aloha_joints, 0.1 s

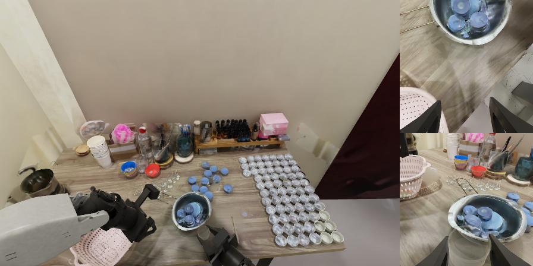R joints 19 -14 27 114 4 -11 15, 427 56 103, 71 67 -20, 70 -71 8, 40. L joints 65 76 -94 -124 82 45 -8, 435 229 149, 24 -34 -91, -68 -73 9, 50. Torso joints -310. Base. Camera 156 58 748, 76 1 -64, 0 -100 -2
[1.134, 1.332, -1.633, -2.158, 1.430, 0.792, -0.148, 0.56, 0.328, -0.245, 0.467, 1.982, 0.076, -0.188, 0.259, 0.44, -0.310, 0.000, 0.000, 0.000]

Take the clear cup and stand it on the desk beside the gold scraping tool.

[1.151, 1.339, -1.645, -2.144, 1.293, 0.793, 0.003, 0.57, 0.360, -0.244, 0.432, 1.998, 0.065, -0.219, 0.222, 0.42, -0.310, 0.000, 0.000, 0.000]
